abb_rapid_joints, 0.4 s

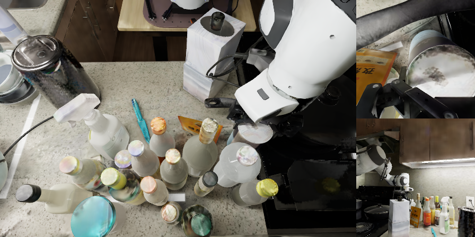R joints 30 49 -31 -70 26 115 18, 745 135 137, 1 2 -100, 33 94 2, 86. Camera 936 -54 592, -45 0 -90, 0 100 0
MoveAbsJ [30.5,49.0,-31.2,-70.3,26.1,114.6,18.5], vmax, fine, tool0;
g_MoveTo 85.7;

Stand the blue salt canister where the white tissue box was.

MoveAbsJ [44.0,31.9,-37.6,-92.9,21.2,133.4,21.6], vmax, fine, tool0;
g_MoveTo 46.4;
